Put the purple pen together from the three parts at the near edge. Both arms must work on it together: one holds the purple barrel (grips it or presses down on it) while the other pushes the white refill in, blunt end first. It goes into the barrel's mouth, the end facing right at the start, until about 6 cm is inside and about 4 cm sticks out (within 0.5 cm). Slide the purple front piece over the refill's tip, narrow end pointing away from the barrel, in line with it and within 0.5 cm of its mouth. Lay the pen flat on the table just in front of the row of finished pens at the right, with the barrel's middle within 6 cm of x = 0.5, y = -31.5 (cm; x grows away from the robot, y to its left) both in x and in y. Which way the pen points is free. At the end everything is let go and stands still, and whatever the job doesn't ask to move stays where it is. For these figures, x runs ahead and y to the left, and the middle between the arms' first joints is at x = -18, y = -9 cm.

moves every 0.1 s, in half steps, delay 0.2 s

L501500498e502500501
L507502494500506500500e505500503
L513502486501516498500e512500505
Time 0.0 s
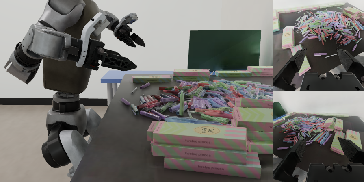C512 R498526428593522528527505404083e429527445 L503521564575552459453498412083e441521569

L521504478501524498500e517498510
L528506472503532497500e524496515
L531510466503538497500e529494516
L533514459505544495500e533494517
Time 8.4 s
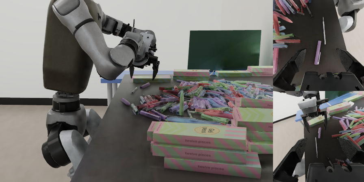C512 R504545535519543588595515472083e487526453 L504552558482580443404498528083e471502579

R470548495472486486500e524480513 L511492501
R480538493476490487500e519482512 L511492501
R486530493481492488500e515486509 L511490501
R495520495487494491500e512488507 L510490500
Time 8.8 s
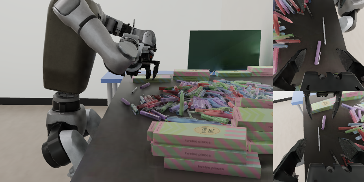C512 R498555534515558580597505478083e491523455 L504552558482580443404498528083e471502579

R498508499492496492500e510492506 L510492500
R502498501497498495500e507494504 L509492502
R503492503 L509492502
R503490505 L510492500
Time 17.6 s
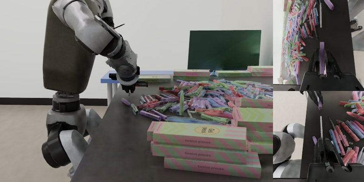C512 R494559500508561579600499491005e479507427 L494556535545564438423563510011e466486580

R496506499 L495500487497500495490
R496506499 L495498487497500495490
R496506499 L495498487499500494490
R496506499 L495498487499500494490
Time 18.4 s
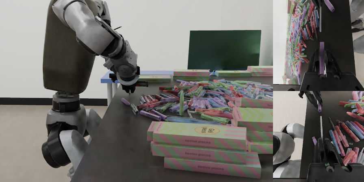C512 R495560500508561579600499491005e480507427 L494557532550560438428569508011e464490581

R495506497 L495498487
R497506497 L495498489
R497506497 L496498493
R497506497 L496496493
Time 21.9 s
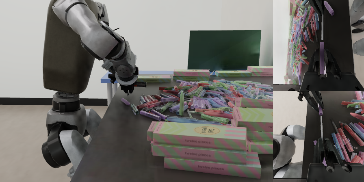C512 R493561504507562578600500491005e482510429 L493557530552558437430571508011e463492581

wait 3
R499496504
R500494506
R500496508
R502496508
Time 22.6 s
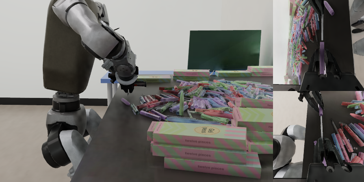C512 R493560504507562578600500491005e482510430 L493557530552558437430571508011e463492581

R501498506
R502498501
hold
hold
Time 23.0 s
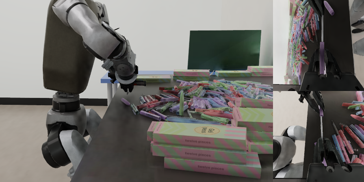C512 R493560505507562578600500491005e482510430 L493557530552558437430571508011e463492581

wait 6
R500498500
hold
hold
hold
hold
hold
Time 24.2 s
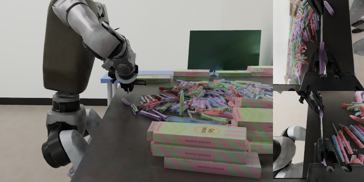C512 R493560505507562578600500491005e482510430 L493557530552558437430571508011e463492581

hold
hold
hold
R500502498
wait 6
R500504498
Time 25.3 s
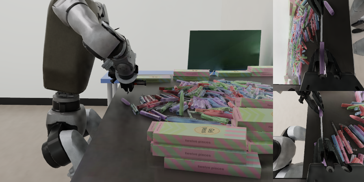C512 R493559505507561579600500491005e482510430 L493557530552558437430571508011e463492581

R500504498
R500504498
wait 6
R500502502
R501502504
R500500506
R500500506
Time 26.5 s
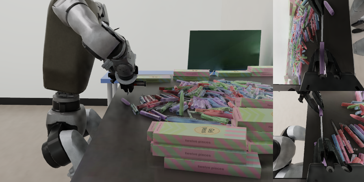C512 R493560505508562578600500491005e482510430 L493557530552558437430571508011e463492581

R499500504
R501500504
hold
hold
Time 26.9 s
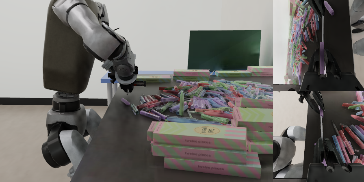C512 R493560506507561579600500491005e483511431 L493557530552558437430571508011e463492581

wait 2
R501498506
R500498508
R501498512
R501498512
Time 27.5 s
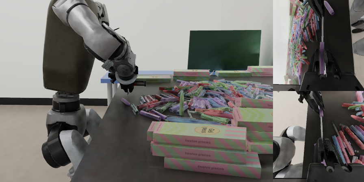C512 R493560507507562578600500491005e483511431 L493557530552558437430571508011e463492581

R501500514
R502498510
R502498510
R502498510
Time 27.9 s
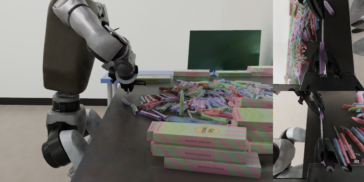C512 R493560509507562578600499491005e484512433 L493557530552559437429570508011e463492581

R503498514
R502498510
R502500510
R503498512
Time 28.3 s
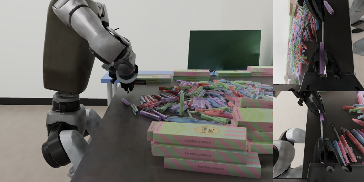C512 R493560511507562578600500491005e485513434 L493557530552558437429570508011e463492581

R503498514
R502498510
R502498510
R503498512
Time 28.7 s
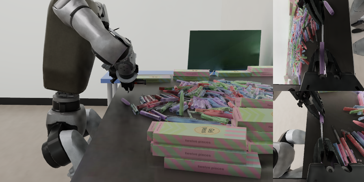C512 R493560513507562578600499491005e486514436 L493557530552558437429570508011e463492581

R503498514
R502498510
R502498510
R503498512
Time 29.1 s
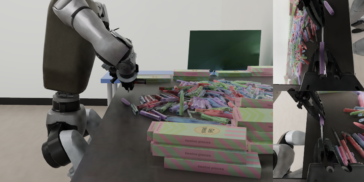C512 R494560514507562578600500491005e487515438 L493557530552558437429570508011e463492581

R503498514
R502498510
R502498510
R503498512
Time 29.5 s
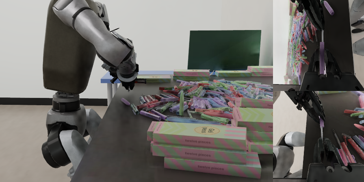C512 R494560516507562578600499491005e488516439 L493557530552558437429570508011e463492581

R503498514
R502498510
R502498510
R503498512
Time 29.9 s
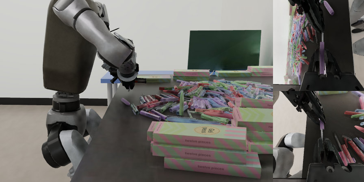C512 R494560518507562578600499491005e489516441 L493557530552559437429570508011e463492581

R503500514
R503498512
R502498510
R502498510
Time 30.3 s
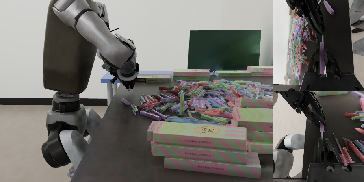C512 R494560520507561579600499491005e490517443 L493557530552559437429570508011e463492581

R502498510
R503500505
R502498500
R501498496 L499498496
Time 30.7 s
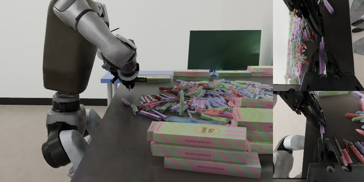C512 R494560521507562578600499491005e490517444 L493557530552559438430570508011e463492581

L499498496
hold
hold
hold
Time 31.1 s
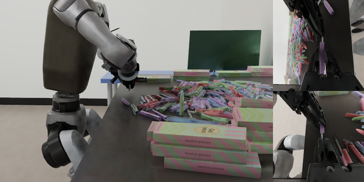C512 R494560521507562578600500491005e490517444 L493557530552559438429570508011e463492581

R500498500500500500514
R500498500500500500510
R500498502500500500523
R500496502500500500516 L501502504
R500494492498496499536 L501502504
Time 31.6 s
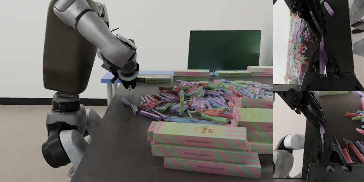C512 R494560521507562578600500491020e490517443 L493556530551558437430571507011e463492581

R498492482496490499528 L501502504
R496490466489480497516
R493490454483474498500
R487490448481470499500
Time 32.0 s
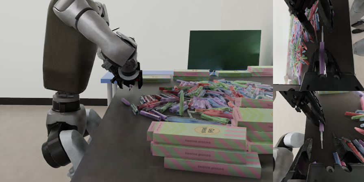C512 R495560517505565576600498496055e491514442 L493556530552558437430571507011e463492581

R484492444481470499500 L500502502
R486494446481472499500
R488496451483474498500
R491498463485480500500
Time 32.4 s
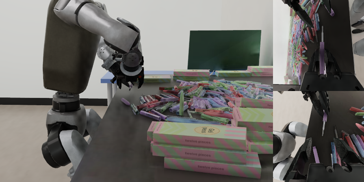C512 R493557507493573568599498513055e493506438 L493556530552558437430571508011e463492581

R492498469489484499500
R494500475491486498500
R496500476491488498500
R498500482493490498500
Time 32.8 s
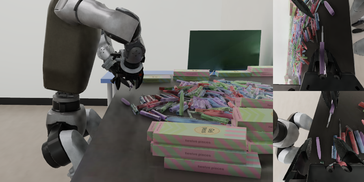C512 R492557501486578561597499523055e493501436 L493556530552558437430571508011e463492581

R498498484493492498500
R500500490498494499500
R500500490496494499500
R501500487496494499500
